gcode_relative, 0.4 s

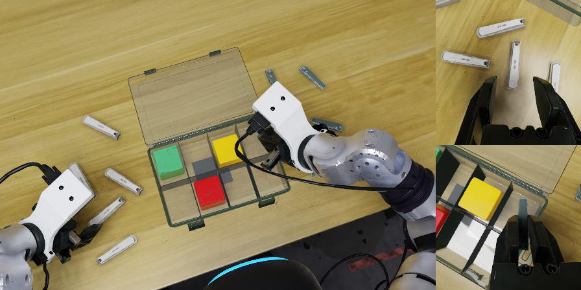R 320 -105 65, 55 33 -77, 51 -86 -1, 10. L 273 186 54, 26 -52 -82, -88 -47 2, 39. Camera 85 38 918, 27 -8 -96, -27 -96 0

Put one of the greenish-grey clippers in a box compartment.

T1 G91 G1 X3.3 Y6.0 Z-0.3 A0.1 B0.0 C1.1 S0.0
T2 G91 G1 X-1.8 Y-1.8 Z-0.1 A0.4 B0.3 C-0.7 S38.0
